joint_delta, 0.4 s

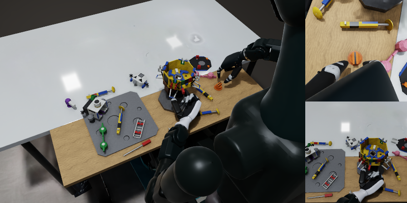R joints -46 -58 54 8 -20 -6 35, 448 -281 46, -6 42 -91, 98 21 3, 28, tips -29 56 214, -22 101 207, -28 67 143, -46 80 131, -69 89 130. L joints -17 6 -40 13 -153 9 14, 448 -48 74, 97 -22 5, -21 -96 -20, 42, tips 5 60 219, 0 122 214, 16 73 153, 34 84 140, 58 94 142. Camera -140 383 901, 56 -28 -78, -45 -89 0

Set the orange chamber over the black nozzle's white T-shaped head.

R500500500500500500500497i500500500 L481493504532502516486458t500500500i500500500
